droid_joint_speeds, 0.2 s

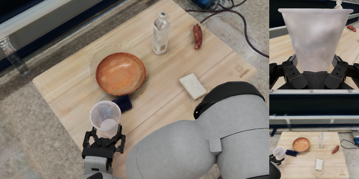R joints 48 45 10 -105 -78 91 106, 495 326 78, 68 -69 -25, -71 -70 -1, 73. Camera 213 420 890, 37 -29 -89, -64 -77 -2

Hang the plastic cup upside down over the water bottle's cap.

[-0.01, -0.57, -0.02, -0.28, 0.00, -0.14, -1.16, 0.60]
